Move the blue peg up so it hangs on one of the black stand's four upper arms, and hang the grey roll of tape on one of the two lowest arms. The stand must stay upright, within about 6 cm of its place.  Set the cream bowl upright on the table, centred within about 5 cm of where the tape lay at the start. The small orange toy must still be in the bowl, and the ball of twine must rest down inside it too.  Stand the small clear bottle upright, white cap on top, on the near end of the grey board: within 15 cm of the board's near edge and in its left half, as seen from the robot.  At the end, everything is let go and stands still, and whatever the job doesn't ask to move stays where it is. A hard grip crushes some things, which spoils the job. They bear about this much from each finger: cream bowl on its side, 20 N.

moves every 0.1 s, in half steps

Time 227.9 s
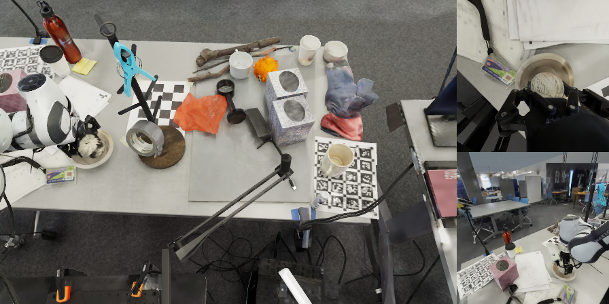C563 R373741374501600499554500584076e387601284

R479490493
R494490495
R502490496
R508490497
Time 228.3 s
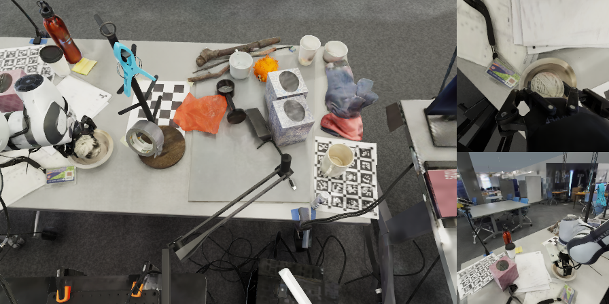C563 R371741373499600499554501584076e386601284

R508490497
R508492497
R509492498
R507494499
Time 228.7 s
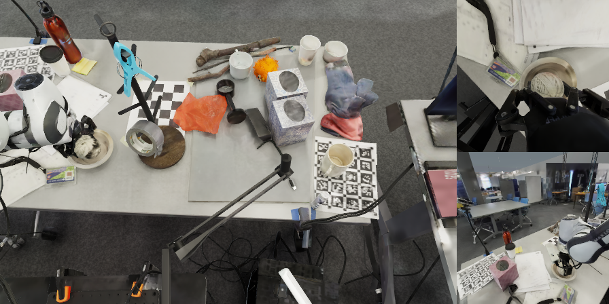C563 R371741373499600498554502584076e386601284

R506494501
R504496499
hold
hold
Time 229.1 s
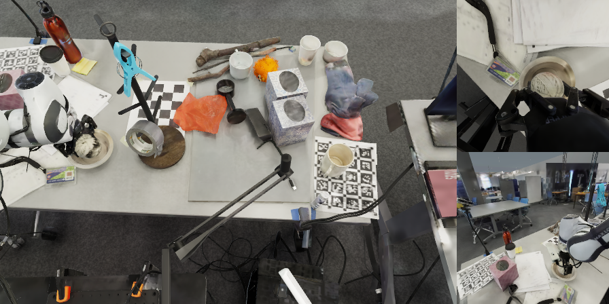C563 R371740373499600498554502584076e387600283

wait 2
R500508497
R500516497
R500516500
R500514503
R498512504503498500514
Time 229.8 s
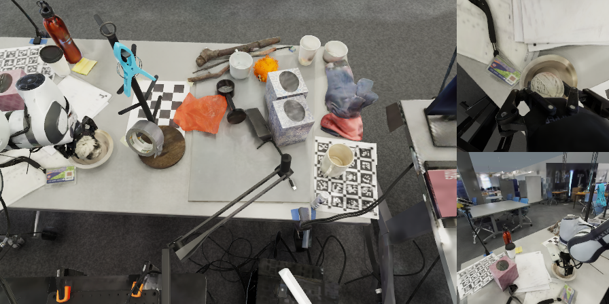C563 R372741372499600498554502584076e387600283

R498510507503498500511
R498510507503500500511
R498510507503500500506
R498510507
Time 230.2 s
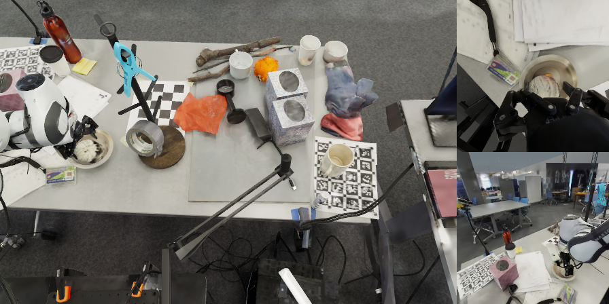C563 R372741372499600498553502585087e387601283

R498510507
R498508504
R498506504
R497502502
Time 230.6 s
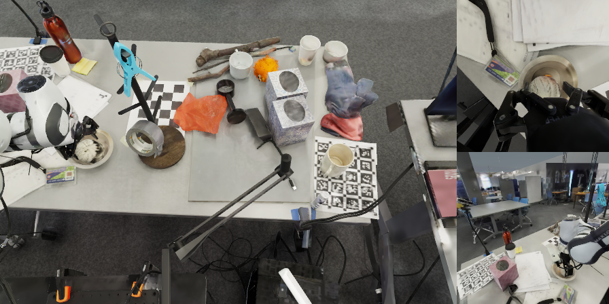C563 R372742373499600499553501585087e387601284

R497500502
R497498502
R497468502
R497438502
R499412498
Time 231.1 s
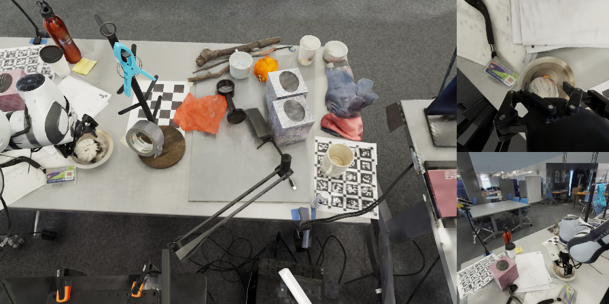C563 R371740374499600500553500585087e387600283

R503392490
R517392464498504497500
R529402439499508496500
R544430410499512493500
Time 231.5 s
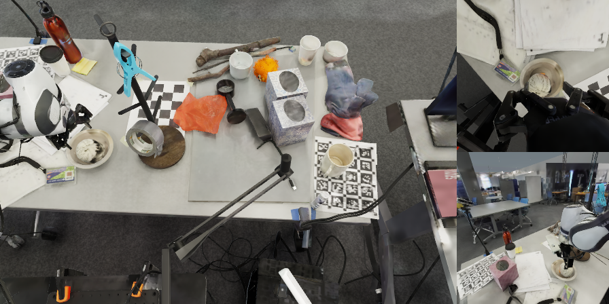C563 R372727374498600502554500584087e388593277

R551452387501516492500
R555468379503518490500
R544476400504516492500
R545476402504516492500
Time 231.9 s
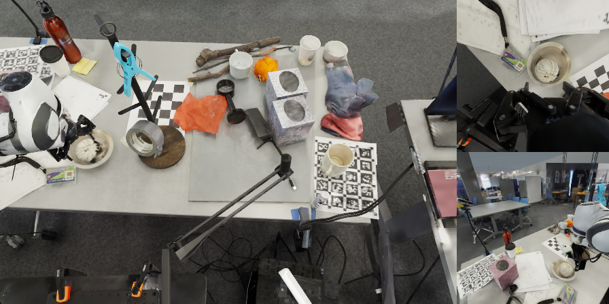C563 R378724362500600502560498580087e390585269

R548474402505516494500
R556472396507518492500
R545474412505514494500
R548472412506514495500
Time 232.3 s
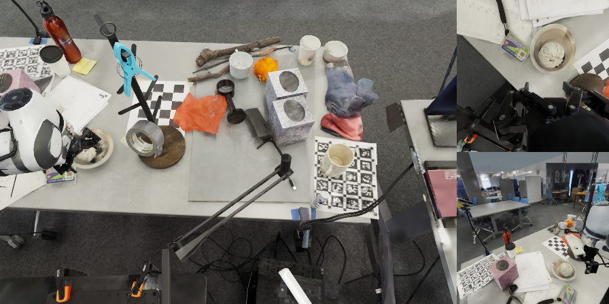C563 R384723351502600504565495576087e392580262

R552472414508516497500
R561474409508518497500
R571476409507518499478
R575476411507518502478
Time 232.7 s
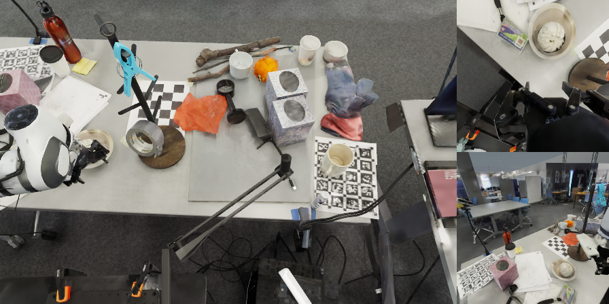C563 R393722342504600507571492570079e396576255

R578476414506518505481
R582476423506518508491
R585478431507516509500
R589478438509514511500
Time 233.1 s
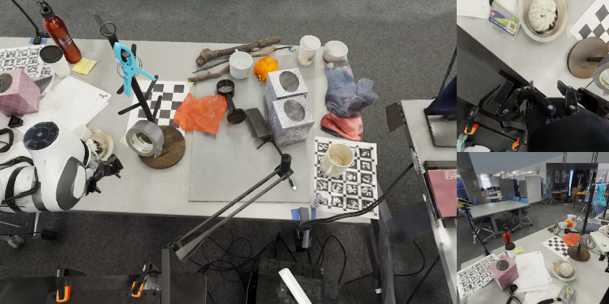C563 R406722333502600510577492563065e402573249

R563480451507510509500
R564482455506510511500
R565484460506510511500
R576484458506512511500
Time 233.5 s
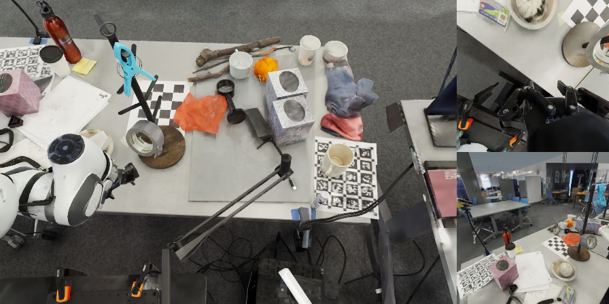C563 R417721328499599512581494558065e406571246

R561486465506508508500
R566486471506510505483
R568486477508510504483
R576486481508512501486
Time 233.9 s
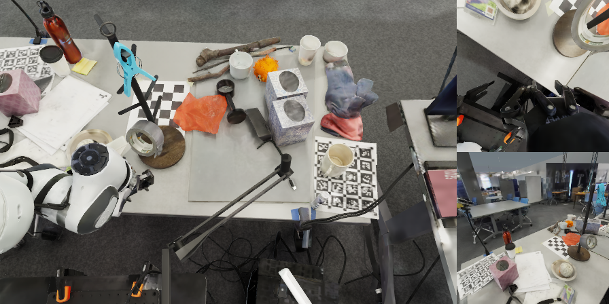C563 R429721326498599515584494553050e408571245

R585488489509514495500
R590490495508514491500
R588494502509514488500
R590500511506514482500
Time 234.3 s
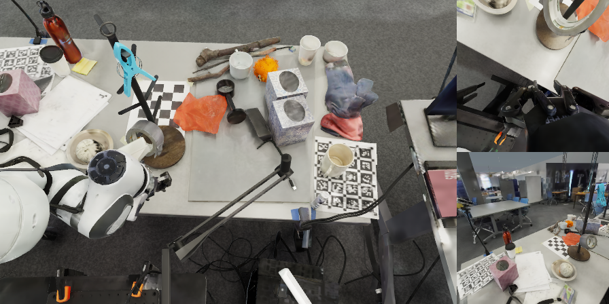C563 R442719326504598520588487546048e410571245

R593504521507514477500
R595506530506516475500
R592508540506518472500
R590508547505518471500
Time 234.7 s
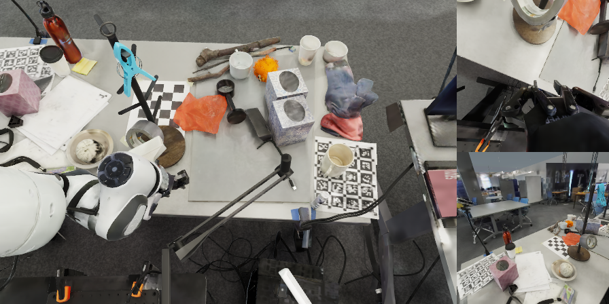C563 R456719329517596523589475538048e410574251

R583508547505518471500
R562508540504514476500
R554508537503512478500
R549506530502510480500
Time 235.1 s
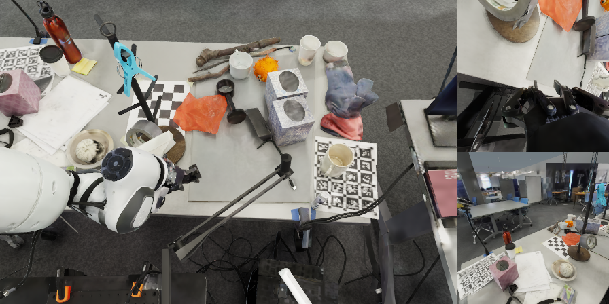C563 R466721334530593524587464532048e404578261

R547502527502510483500
R541502524505510486500
R534500521504510489500
R526498517503508490500
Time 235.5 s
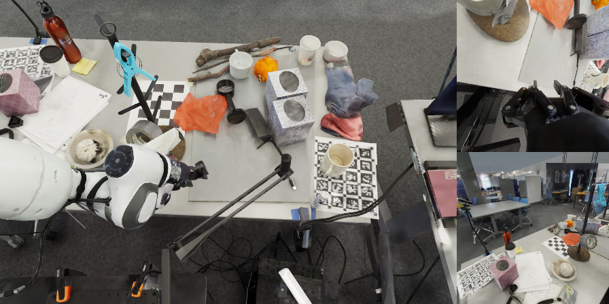C563 R472721337537590524586457530048e401582267

R522498516504508492500
R519496515504508492500
R518498514505508494500
R518498514503508495500
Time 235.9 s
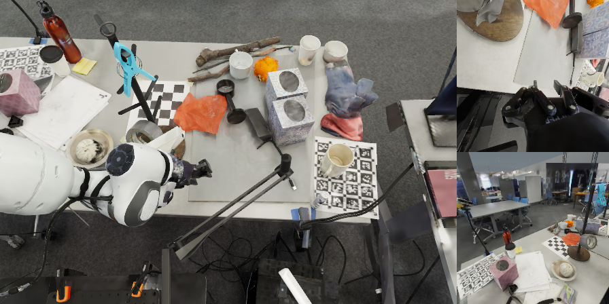C563 R475721338540588524584454528048e399584270

R513496510502506496500
R509496508503506498500
R502494506
R499494506
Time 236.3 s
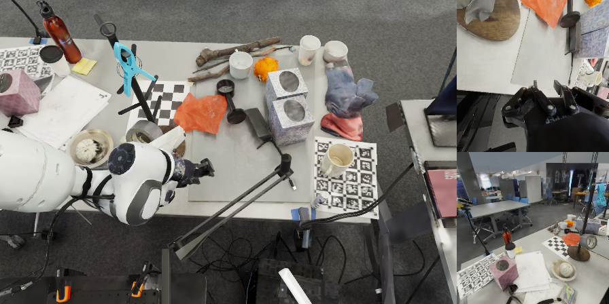C563 R476722339542588524584453527048e398586271

R498494504
R498494504
R497496502
hold
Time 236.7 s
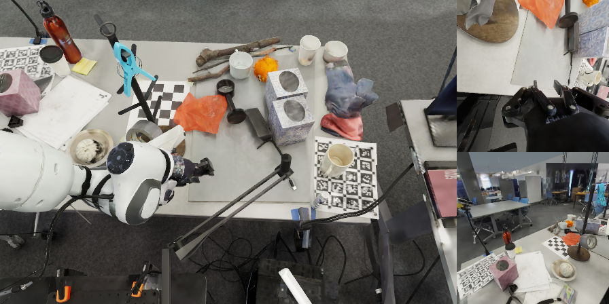C563 R476721340542587524584452525048e398586271

hold
hold
hold
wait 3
R503500498e500500500
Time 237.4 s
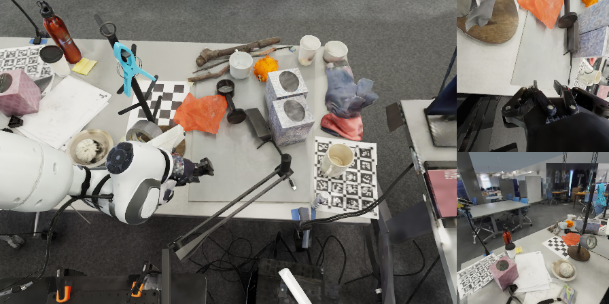C563 R476721340543587524584452524048e397586271

R511502494500504500500e500502503
R520502490499508498500e498506507
R530504487499512498500e497510512
R545504480499518498500e494516518
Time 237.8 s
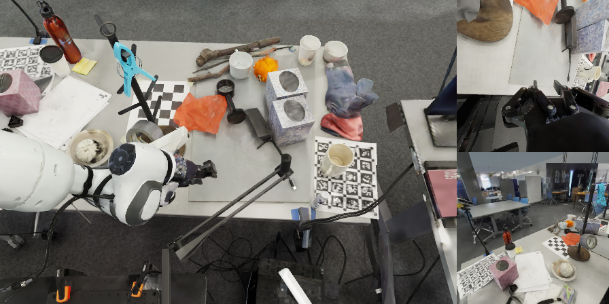C563 R479721338544587522585452519048e397586272

R559504474500526497500e493520523
R568504470499528496500e489526529
R576504464499532496500e490532533
R582504459502538496500e487536535
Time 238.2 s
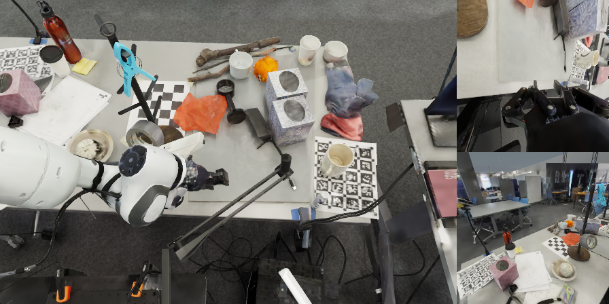C563 R489721332549586516586450504048e396589276

R587504455503542495500e485542539
R587502452505542496500e485548542
R587502450506544495500e484552545
R586500451509544495500e484556545
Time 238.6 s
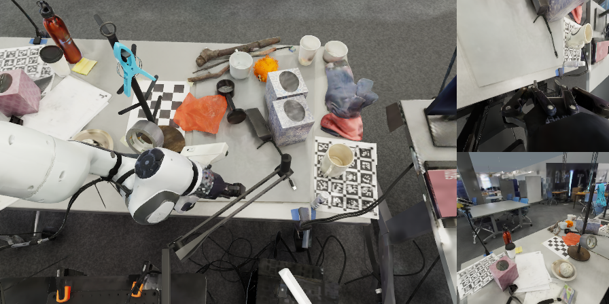C563 R502720323554584508583448480048e394595281

R584498452512544493500e484560545
R580498453515544493500e484564545
R577498455518544494500e484566545
R573498461521542494500e486570544
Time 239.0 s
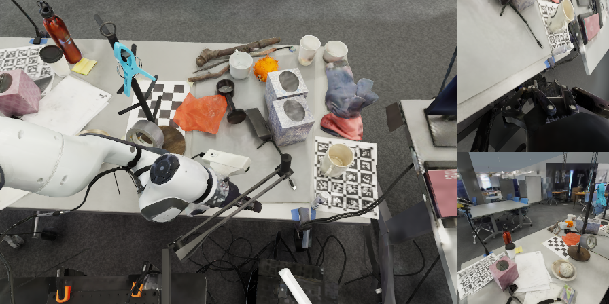C563 R513719315558582501573449454048e392603286

R571496467524540492500e488572543
R567496475527538492500e488574543
R564498481528536491500e488576540
R561498488530532489500e491578537
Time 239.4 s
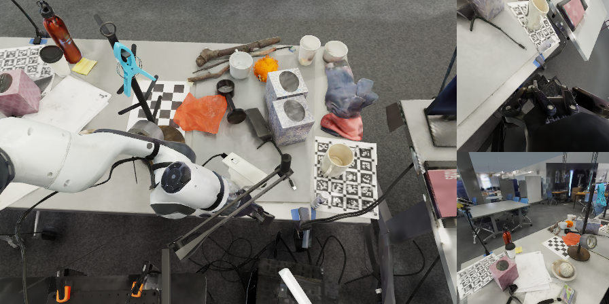C563 R522718310562579500557456431048e390612291

R559498494533528490500e491580535
R556498504534526489500e493580533
R556496510534522489500e495578529
R554496517534518489500e497576525
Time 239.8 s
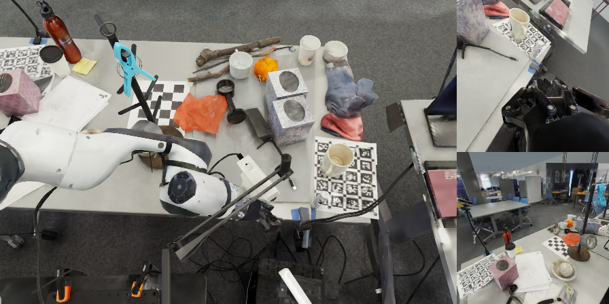C563 R529717309566575505543468415048e388621295

R552496521533514487500e498574524
R550494525533512487500e500572520
R547494527531510488500e502568519
R545494528529506488500e504564515
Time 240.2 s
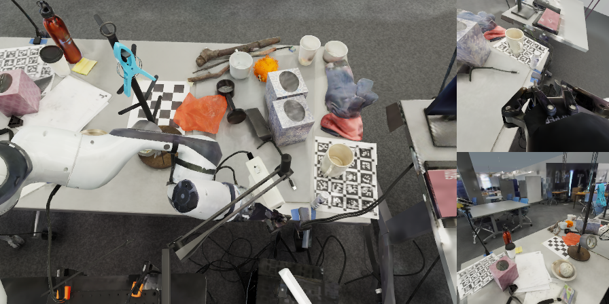C563 R534716313571569513534483407048e387630298

R542494528527504489500e505558513
R538494526524502489500e506554511
R534494524523502490500e507548509
R532494521518502491500e508540507
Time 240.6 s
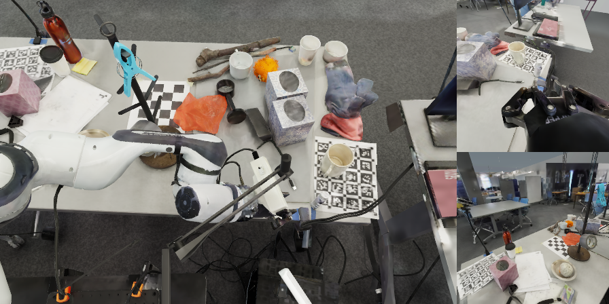C563 R539715318575563521530495405048e387637299

R526496517514500492500e508534507
R521498511509498493500e509526505
R516500505505498496500e508518504
R514502499e510510503
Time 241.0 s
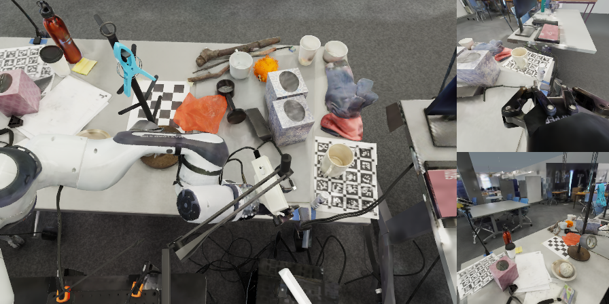C563 R540714321577559524530500405048e387641300

R512502496
R511502494
R509504493
R508504491
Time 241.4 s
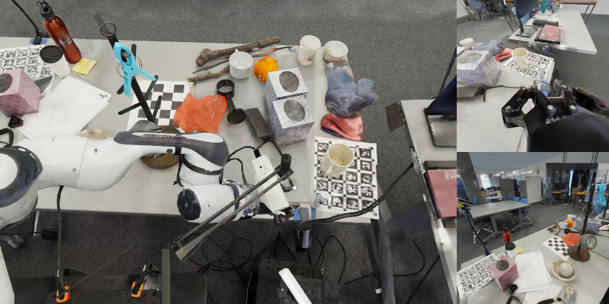C563 R541714321577559525531500405048e387642300

R508504491
R508504491
R507504492
R506502495
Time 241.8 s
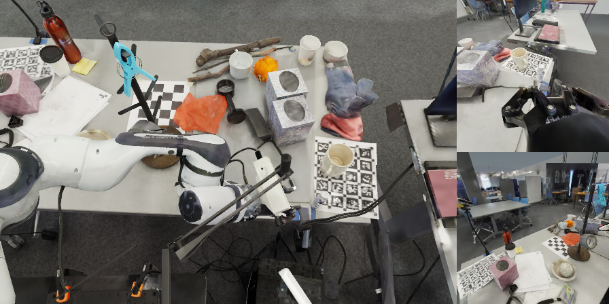C563 R542714320577559524530500405048e387642300

hold
hold
R498500504
R497500505
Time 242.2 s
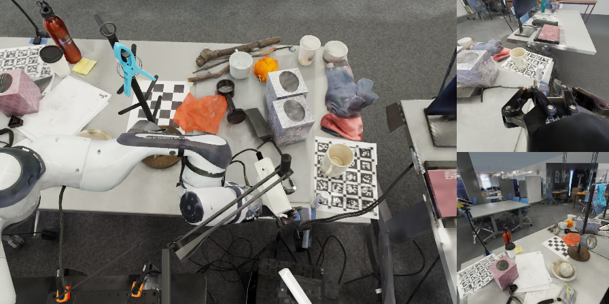C563 R542714319577559524531499405048e388642300

R498500504
hold
hold
hold
hold
